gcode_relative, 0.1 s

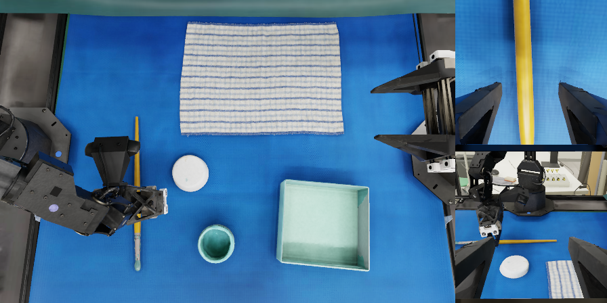R 1 -184 284, 0 100 1, 100 0 2, 59. L -99 210 23, 16 1 -99, 7 -100 0, 44. Camera -137 12 666, 22 2 -98, 1 -100 -1

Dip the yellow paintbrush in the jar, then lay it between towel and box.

T2 G91 G1 X0.0 Y0.0 Z0.0 A-0.3 B0.1 C0.1 S30.4
